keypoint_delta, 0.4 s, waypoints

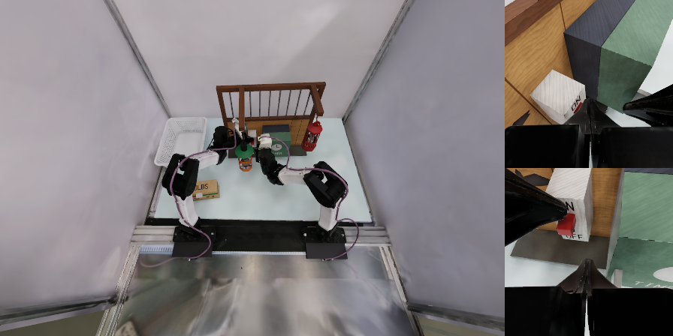R 20 823 594, -19 23 95, 98 3 19, 0. L -21 786 636, 83 16 53, 53 1 -85, 0. Camera 961, -2 86 50, 100 2 0

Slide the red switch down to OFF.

R498512508517507502517506499 L499515501496501506496501505
